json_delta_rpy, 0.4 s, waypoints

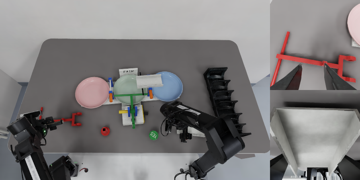R 202 -300 34, -9 -64 -77, 99 -14 -1, 68. L 209 403 154, 63 18 -76, 27 -96 -1, 30. Camera 16 7 896, 43 -1 -90, 1 -100 1

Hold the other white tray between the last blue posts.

{"right": {"position": {"x": 0.9, "y": 0.2, "z": 37.9}, "rotation": {"roll": 0.2, "pitch": -0.1, "yaw": 0.1}, "grip": 0.31}, "left": {"position": {"x": 0.0, "y": 0.0, "z": 0.1}, "rotation": {"roll": 0.0, "pitch": 0.0, "yaw": 0.1}}}
